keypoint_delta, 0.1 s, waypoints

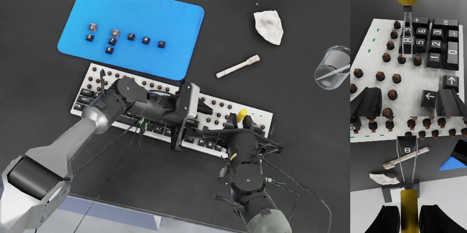R 136 860 327, 6 55 83, -98 -12 14, 13. L 69 929 347, 83 55 -7, -15 9 -98, 39. Camera 990, 0 93 36, 100 0 0

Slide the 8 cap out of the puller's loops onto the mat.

R497496498477497504503499499 L505488499512477493511480502
